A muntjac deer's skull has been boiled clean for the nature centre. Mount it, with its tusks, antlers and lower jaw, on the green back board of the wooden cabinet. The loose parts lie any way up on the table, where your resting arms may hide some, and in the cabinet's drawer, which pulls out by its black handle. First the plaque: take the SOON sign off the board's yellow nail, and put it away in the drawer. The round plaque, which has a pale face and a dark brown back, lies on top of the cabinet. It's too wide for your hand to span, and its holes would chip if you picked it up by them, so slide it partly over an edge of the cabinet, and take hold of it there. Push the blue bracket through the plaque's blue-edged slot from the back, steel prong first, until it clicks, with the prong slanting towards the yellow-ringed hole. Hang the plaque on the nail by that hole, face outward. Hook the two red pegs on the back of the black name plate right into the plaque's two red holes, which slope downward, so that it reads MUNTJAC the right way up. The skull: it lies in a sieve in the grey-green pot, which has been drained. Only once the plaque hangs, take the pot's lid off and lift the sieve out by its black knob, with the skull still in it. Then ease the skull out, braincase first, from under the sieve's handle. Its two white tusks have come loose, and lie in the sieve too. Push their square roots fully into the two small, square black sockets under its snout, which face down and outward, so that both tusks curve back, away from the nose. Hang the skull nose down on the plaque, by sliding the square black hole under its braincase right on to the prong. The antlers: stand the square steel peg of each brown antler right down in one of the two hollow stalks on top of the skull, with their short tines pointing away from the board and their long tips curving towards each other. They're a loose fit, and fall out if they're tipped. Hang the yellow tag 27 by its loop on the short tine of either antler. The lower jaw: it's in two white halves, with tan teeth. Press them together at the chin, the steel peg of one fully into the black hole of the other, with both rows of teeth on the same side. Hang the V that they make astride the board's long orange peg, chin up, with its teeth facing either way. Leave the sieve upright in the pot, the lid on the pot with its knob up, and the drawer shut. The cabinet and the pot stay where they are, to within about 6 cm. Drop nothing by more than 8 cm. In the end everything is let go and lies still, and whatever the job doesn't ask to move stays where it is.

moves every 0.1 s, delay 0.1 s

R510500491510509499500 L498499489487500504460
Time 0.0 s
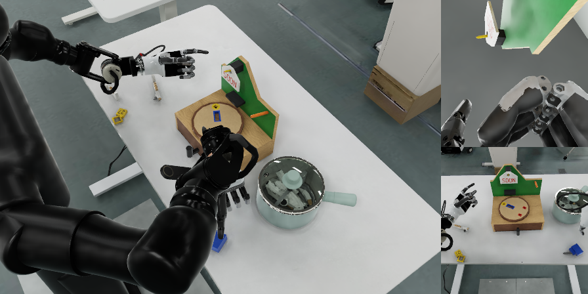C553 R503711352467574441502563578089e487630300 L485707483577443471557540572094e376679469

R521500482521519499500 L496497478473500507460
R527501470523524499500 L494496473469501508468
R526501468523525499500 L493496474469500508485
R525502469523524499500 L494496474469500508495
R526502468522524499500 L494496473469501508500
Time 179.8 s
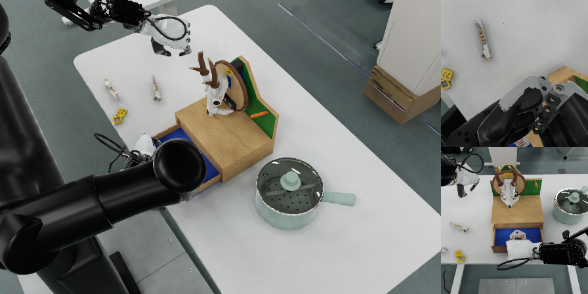C553 R457740407500600500442500582032e487641342 L470700476499599513600500508022e390613463

R499502500500500500495 L471551524501491501500
R500501499500500500495 L471553523501492501500
R499501499500500500469 L472553522501493501500
R500501499500500500470 L474551522502492501500
R500501499499500501489 L475550521502493501500
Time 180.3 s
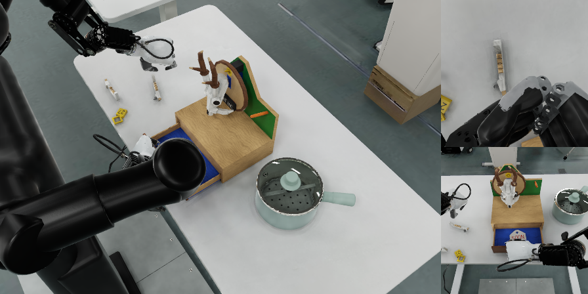C553 R456740407500600501442500582017e486642343 L456726488497599516597499523022e393627469

R499501499499500500489 L476550521501493501500
R499501498500500500489 L485529513501496501500e507520500
R499501498 L495509503e505504497
L502499500
L501498501
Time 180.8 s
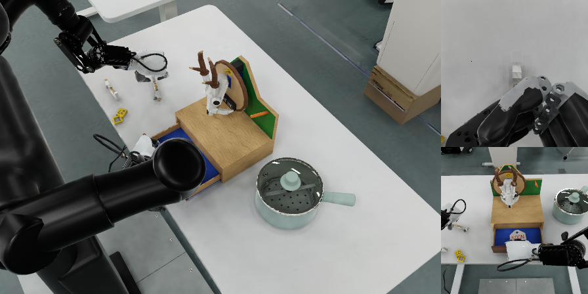C553 R457740407500600501442500582017e486642343 L449741494495598517596500529022e396638470

L501498501
L501498501
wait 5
R504501502 L499511502
R509501506 L499522504
R517501511 L498524502
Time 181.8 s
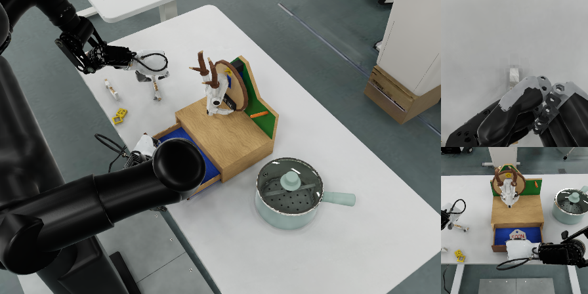C553 R458740408500600501442499582017e486642343 L449743496495598518595499530022e397640470

R522501515 L499519501499500501500
R524501517 L500510500
R525501517 L500504499e507501495
R524501517 L501501499500500500474e508498495
R523501516 L502500499500501500474
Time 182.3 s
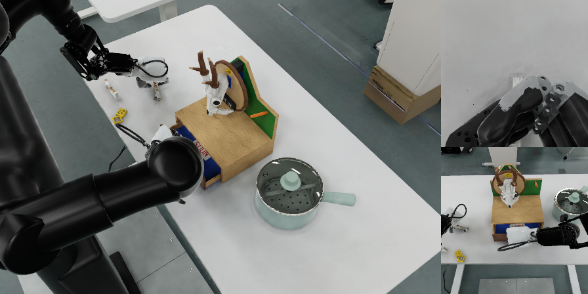C553 R469740416500600501442499582017e486643344 L448749496494598517595500531015e399645469

R520501514
R517501512
R512501508
R508501506 Le506498496
R505501504 Le507498495
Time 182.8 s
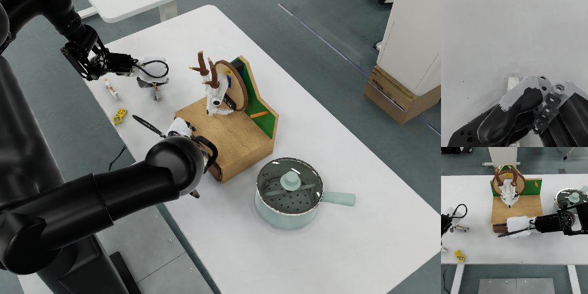C553 R478740422500600501442500582017e485645346 L448749496495599516595500530009e400645468

R504501503
R502501501
hold
hold
hold
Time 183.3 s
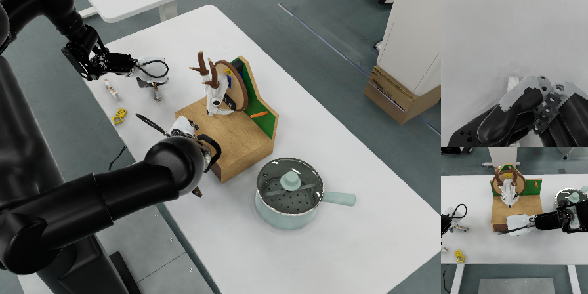C553 R480740424500600501442500582017e485646346 L448749496495598516595500530009e401644467

hold
R499501499500500500521
R499501499500500500521
R499501499499500500511
R500501500499500500505
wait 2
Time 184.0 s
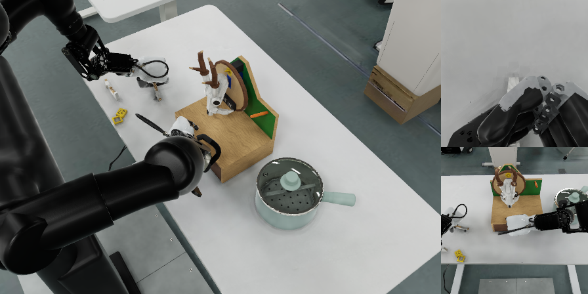C553 R479741424500600500442500582027e485645346 L448749496495598516595500530009e401643467

hold
R496491496 L500487500
R492482493 L500474499
R493476496500502502500 L498469491493500498496
R494476498499503503500 L496471483487500497496
R490474499496504507500 L495470471478501495496
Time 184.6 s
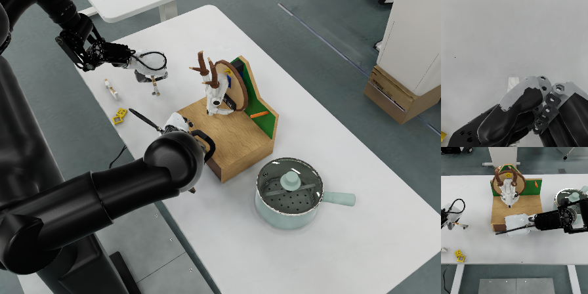C553 R475734422497600499443499582027e485640345 L448740493496599510596501529009e396635469

R487470501494506511500 L495469459471502493496
R485465504492509514500 L494470459470501493496e457481511
R482463505490511516500 L495473460470501493496
R482464506491510516500e499488496 L495474461471502493496
R484466506491510516500e499492497 L494475461471502494496
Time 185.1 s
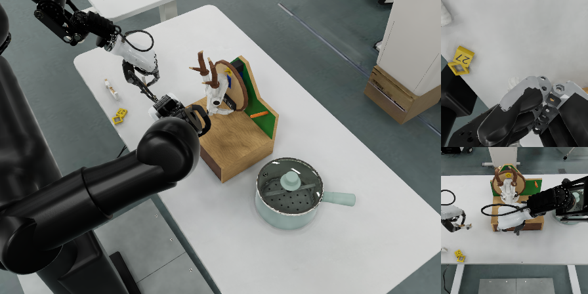C553 R465717424470594487457498590027e484631343 L446726471506591458597505523009e377625474

R486469504491511516500 L494475460471502494496
R485468506491510515500 L494476460471501494496
R484469506491509516500 L494477460471501494496
R483469506491509516500 L494477460471502494496
R482470505491510516500 L493478460470502495496
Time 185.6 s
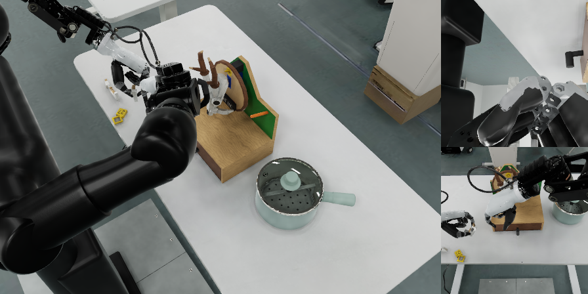C553 R455700427438576481474504597027e483627344 L443712449512554417599504516009e367629477

R482469506491510516500 L493479460470502495496
R483470506491510516500 L493479458471503494496e494529505
R483470507491509515500 L493479457471503495496e480544506
R490484504494505508500 L495489476482501498496
R498497501e501503500 L496500495495499500496
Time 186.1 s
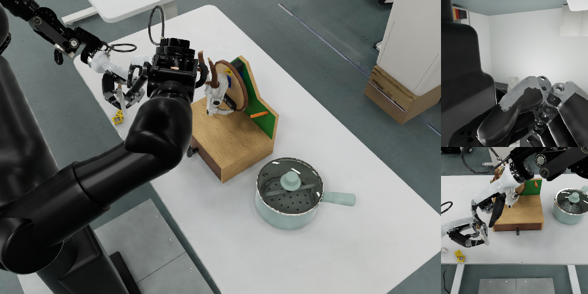C553 R445684430416551483489514598027e481625346 L441701428510505401599500510009e363642479

Re502504498
R502502499
R503501499
R502501499
R502501499
R502501499
R502501499
R502501499
R502500500
R502500500
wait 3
R493505499
R485509498498500500500
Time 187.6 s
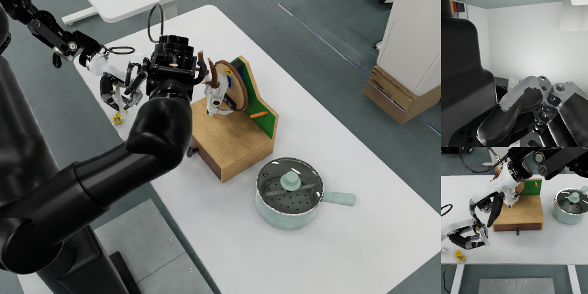C553 R445684430416551483489515598027e481626346 L440701427511503401599500511009e362644479

R484509498
R485507499498500500500
R491504499499500501470
R496501499500499500470
R498500500500499500491
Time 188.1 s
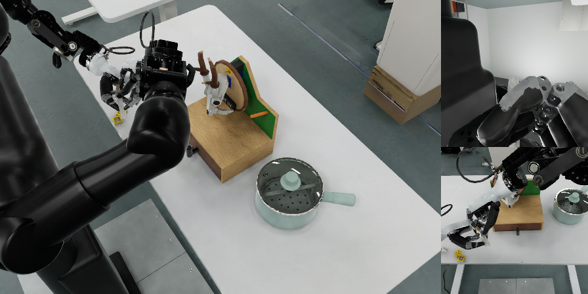C553 R439688429416551482490518598014e481626347 L440701427511503401599500511009e362644479

R498500500500499500491
R498500500501500500491
R498500500
hold
hold
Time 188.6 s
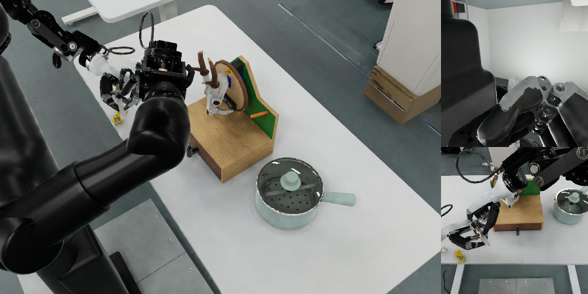C553 R439688429416551482490518598014e481626347 L440701427511503401599501511009e362644479

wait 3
L501499500500500500522
L500499500500500500522
L500499500500500500511
hold
hold
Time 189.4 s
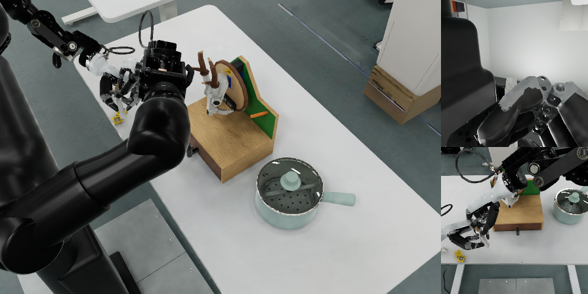C553 R439688429416551482490517598014e481626347 L440701427511502401599501511019e361644479

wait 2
L498501514
L496502528
L492511539508496503506
L488518542514493505506
R504500498496505510491 L482527547521492507500
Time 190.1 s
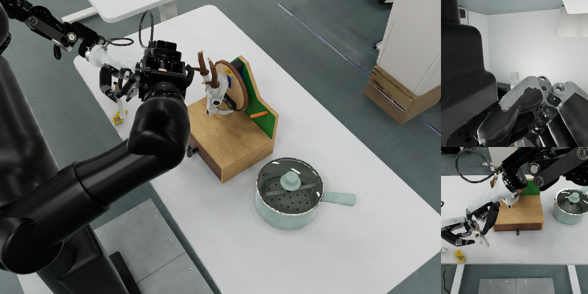C553 R439688429416551482490517598014e481627347 L438703438512510401599502513021e355645479

R508500495493510520491 L478534551526490509500
R513502493492514525491 L477533549527489510500
R515502491491516528491 L478531545526490509500
R516503490490517529491 L479531544526491509500
R516503491490517529491 L478532544525490509500
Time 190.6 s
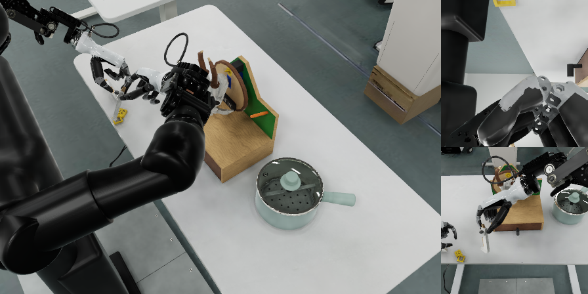C553 R442687427401511497500528596014e486636341 L427720463523556421594507532022e345638476

R515504490490517529491 L478531543525490509500
R515505490490517529491 L477532542525491510500
R514505489490516529491 L479530538523492509500
R514504489490516529491 L480530535521492508500
R512504489491514526491 L486523523515495506500
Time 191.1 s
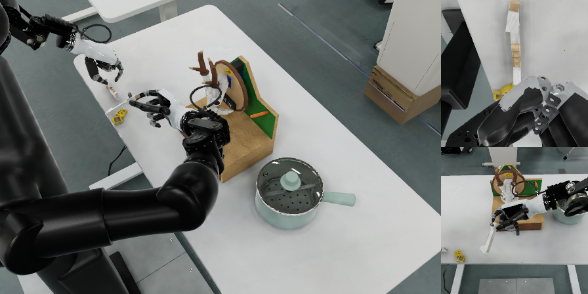C553 R449687423413460529508547588014e490648331 L416736487521589460586502551022e343637475

R511504490492513523491 L490516513509497504500
R506503494495507513491 L495508507504498502500e500507501
R503503497498502503491 L497504501e497505500
hold
L498501501
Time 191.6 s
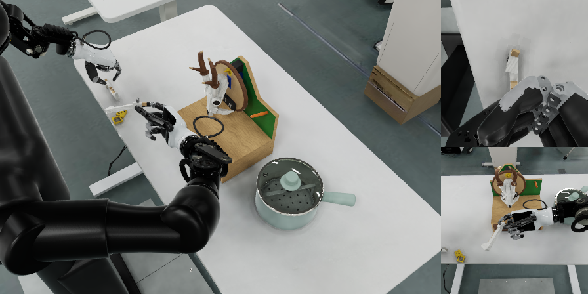C553 R453688420431443544506557582014e491653325 L413741492519594471584500555022e345640476

hold
hold
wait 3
L501512498
L503523495
L503523491
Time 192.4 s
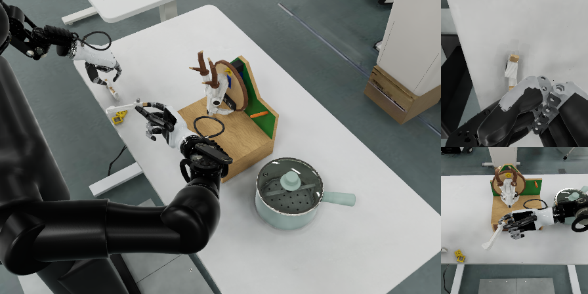C553 R453688420431443545506557582014e491653325 L413743492519594472583500555022e346642477

L502518493500500500500
L501510496501500500474
L500505497500500500474
hold
hold
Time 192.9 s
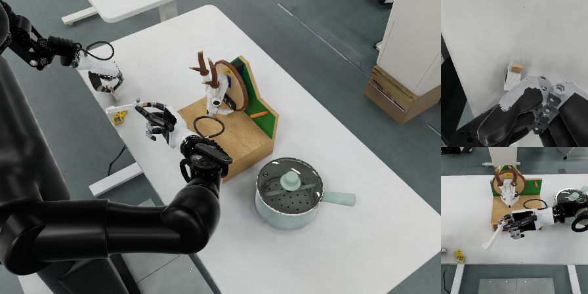C553 R453688420431443545506557582014e491653325 L414749490519594473583499555009e349646478

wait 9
R498498502499502505491 L500487498
R497495505497504510491 L500473498
R495494506496505515491 L507464497493501495496
R494493507496506518491 L511463492487501492496
R491494507495507519491 L516460487480502488496
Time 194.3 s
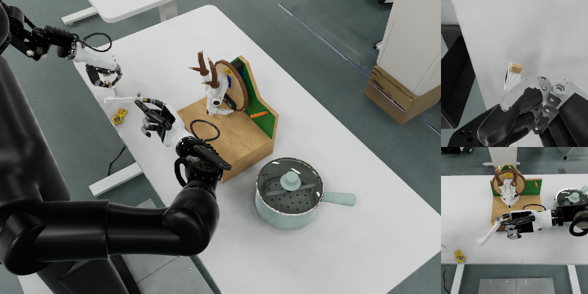C553 R453685422446434552502560580014e491654324 L415739487522591464584502554009e345641476

R491493507495507519491 L521456482474503484496
R491492507495507520491 L521458485474502483496
R491492508495507520491 L521461484474502484496
R490492507496507520491 L520464482474502485496
R491491508496507520491 L520465480474503485496
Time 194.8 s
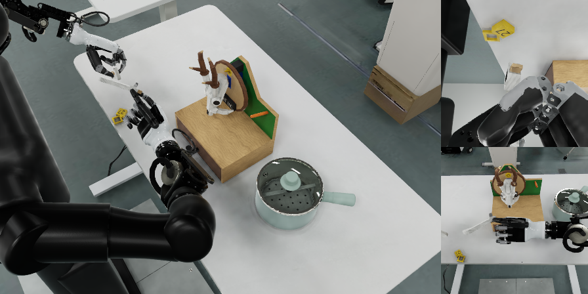C553 R450680427480425564491566574014e490659323 L426718477540554426587503549009e341638475

R491492507496506519491 L520466480474503485496
R491492507496506518491 L520466480474503485496
R493494506496505515491 L520466479473503485496
R493495505497504512491 L519467479472502485496
R495496504498503509491 L519465478470503484496e494556490
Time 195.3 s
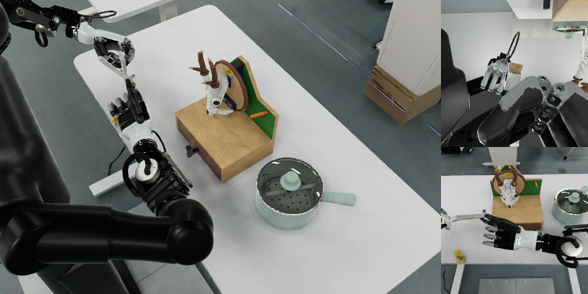C553 R448676430512429570479567571014e489663324 L437699466543502410590500543009e344649476

R495497502499502506491 L519465478470503483496e501553489
R497499501500501503491 L520466479472502484496
R497500500 L521465477472502484496
L522461475470503483496
L523458472468505482496
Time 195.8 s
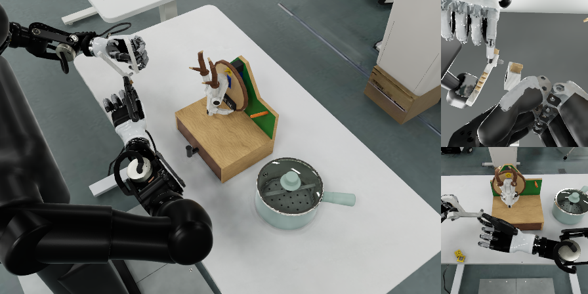C553 R447676431519431570476566571014e488665325 L447681455531444423591496541009e346673470

L519462473472504483496e523546474
L514466474475503485496e520544469
L499483480484502491496
L488495483493501495496
L491500493
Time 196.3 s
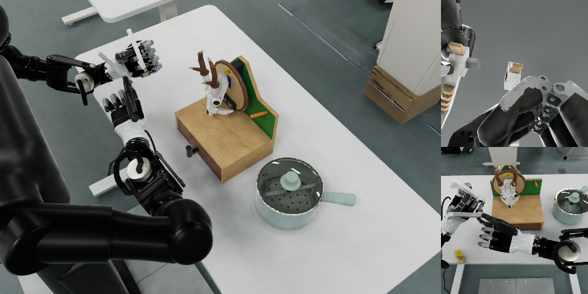C553 R447676431519431570476566571014e488665325 L452666443511413452592490538009e355691460

L498500497e497506492
Le499505494
hold
hold
hold
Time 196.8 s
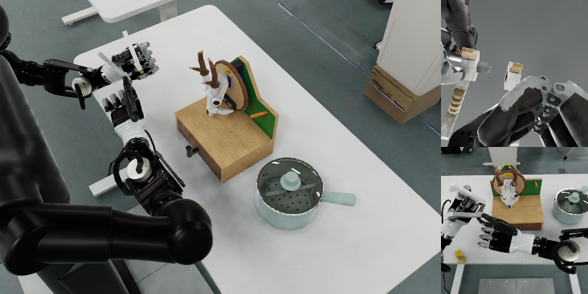C553 R446676431519431570476566571014e488665325 L451666442510412453592489539009e353693457

L499502497
L497503495500501501496
L497502496
L498502496e494511484
L498503496e494514480
L498501499
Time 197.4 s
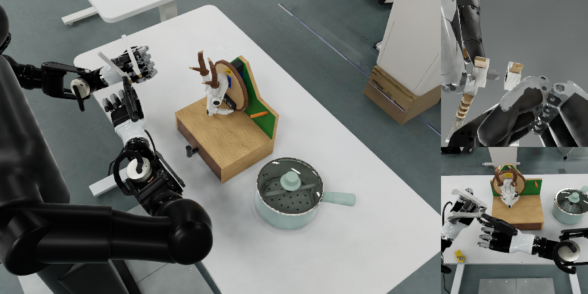C553 R446676431519431570476566571014e488665325 L450668440510413452592490538009e351695454

L499500499
L497500498e496508487
L496500497e495510482
L495500497
L494500496
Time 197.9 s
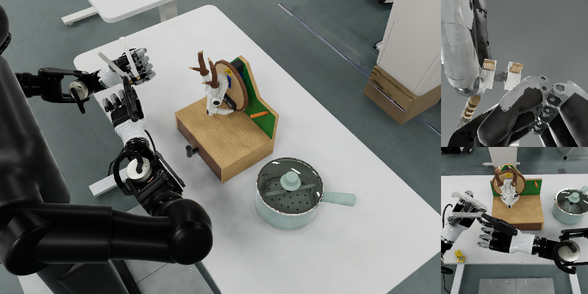C553 R446676431519431570476566571014e488665325 L449668439511412453592491538009e350699448

L496501497
L496501496e496508484
L494501495e495509480
L495501496
L495501496
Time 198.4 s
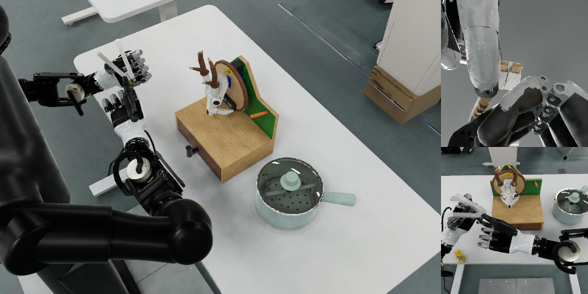C553 R446676431519431570475566571014e488665325 L447669438511412453592491539009e348701442

L494502494
R502499501 L495501494e496504487
R504499501 L500500500500500500496
R505499501 L500500500
R504499501
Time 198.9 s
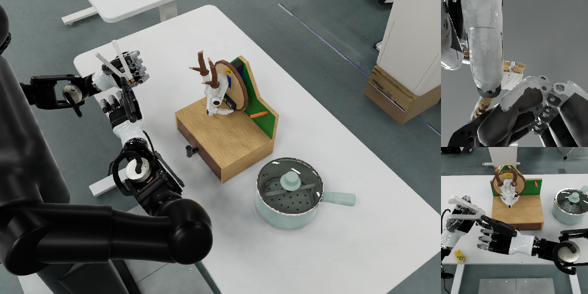C553 R445676431518432571474566571014e488665325 L445669438511412454591491540009e347703439

R504499501
R504499501 L501499500
R504499501 L503499501
R504499501 L503499501
R503499500
R502499500
hold
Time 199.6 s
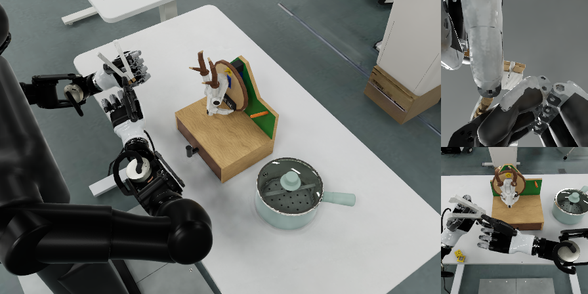C553 R446676431518431570475566571014e488665325 L446669438511412454591491539009e348703439

hold
L500499500500500500514
L500499500500500500512
L500500500500500500507
hold
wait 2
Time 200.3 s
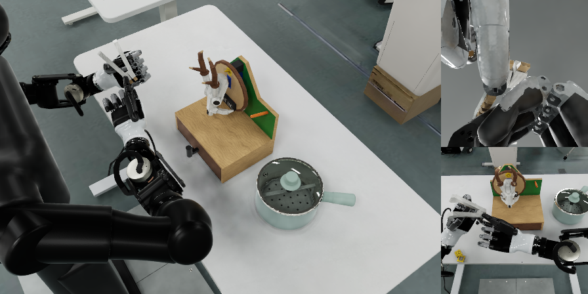C553 R447676431519431570476566571014e488665325 L446669438511412454592491539010e348703439

L495507510
L490515521
L490520520507499503509
L493522512514499505509
R514505495495497487491 L494526503522499508527
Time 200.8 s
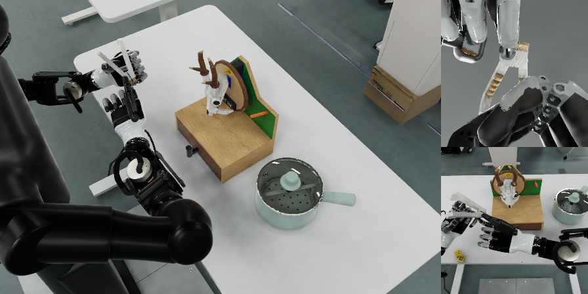C553 R447676431519431570475566571014e489663324 L443676444513415448592490538014e347701442

R529509490490494473491 L494529497528499510525e488489513
R542508488489495467491 L494529495530498511512e485487512
R542506488489495468491 L495527493530498511500
R541506488489495467491 L495527493530500510500
R542506488489494466491 L494528496530501510500
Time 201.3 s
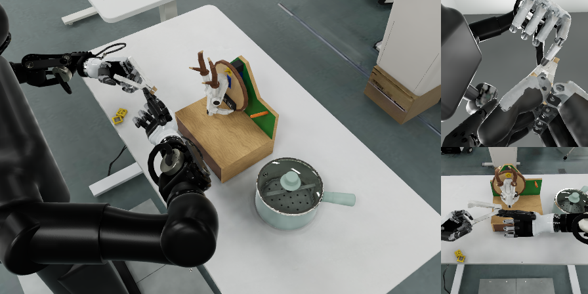C553 R460682426480446582504583555014e491645317 L440691441526456414593489534036e341694449

R543506489488494466491 L493529501530501509500
R543506490488494465491 L492529504530502508500
R541505492488493465491 L492530509530504507500
R539505493489493467491 L491531512530506506500
R536505496489493469491 L491531517530507505500
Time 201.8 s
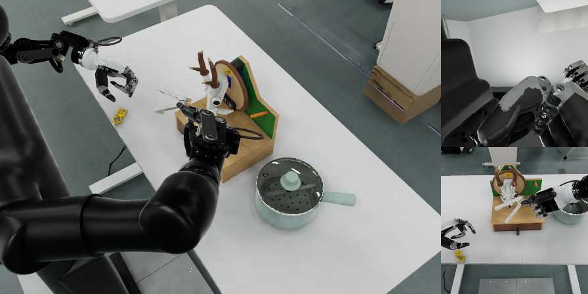C553 R482687419448491585550577539014e489629317 L436707443524512404597487523036e336685457

R533506497489493470491 L490531521530508504500
R530506499490493472491 L489532527530510504500
R529506500490494473491 L488534530530511504500e506475521
R533508502489493470491 L488533532530511503500e506474519
R537510504488492467491 L486534533530512504500
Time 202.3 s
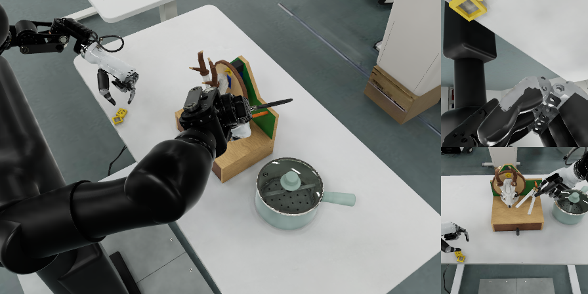C553 R500692416446538575581548534014e486620324 L431725455506564423599488498036e338676466

R535509507489493471491e487488533 L487534533529512504500
R531508509490494476491e487492533 L488534532529512504500
R525503515495495484491 L492521520518507502500e504484509
R520504517498497493491 L497508508507503500500e503483509
R511505508498499498491 L498502506504501501500
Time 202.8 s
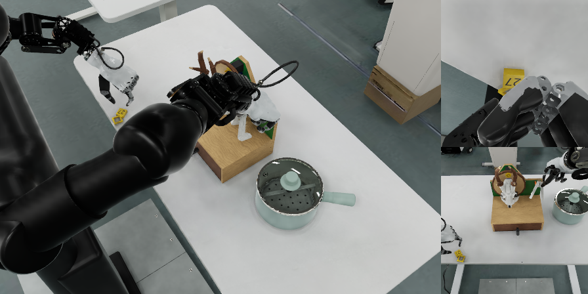C553 R518695420462568562591516537014e481617337 L425740469491590457598499478036e341669470

R501505503 L500500502
R499503501
R499502500
R499502500
hold
